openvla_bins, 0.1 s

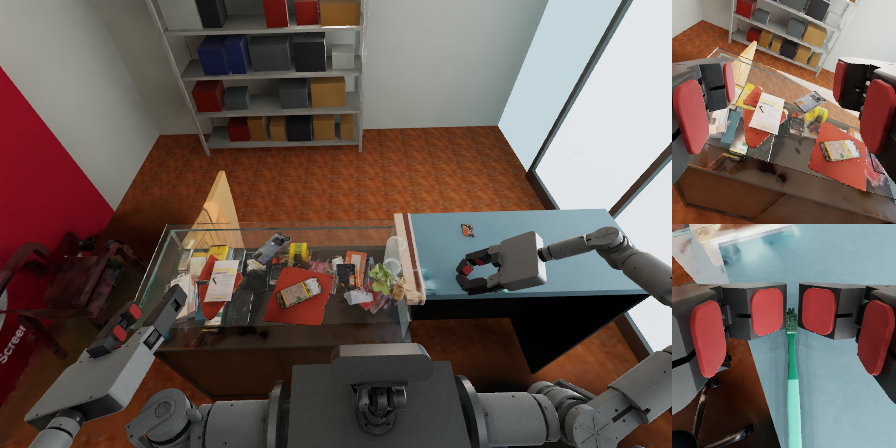R 438 195 1162, -59 35 73, 33 -71 62, 2. L -441 190 787, -2 -45 89, 94 -30 -13, 106. Camera 1041, -2 -65 -76

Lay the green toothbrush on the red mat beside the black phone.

129 127 125 128 128 128 0 128 128 128 128 128 128 255
